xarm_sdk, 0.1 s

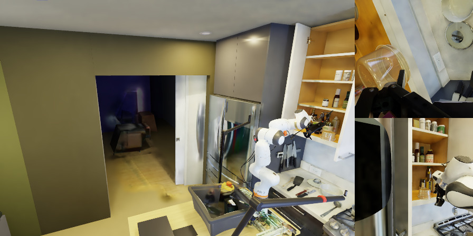R 642 36 597, 66 -14 -73, -65 38 -66, 88. Camera -1121 -955 1168, 34 91 -25, 94 -35 0
arm.set_servo_cartesian([642.2, 35.7, 597.2, -138.0, 9.3, -112.4])
arm.set_gripper_position(850)

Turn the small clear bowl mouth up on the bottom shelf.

arm.set_servo_cartesian([683.7, 28.1, 609.9, -133.0, 6.2, -102.9])
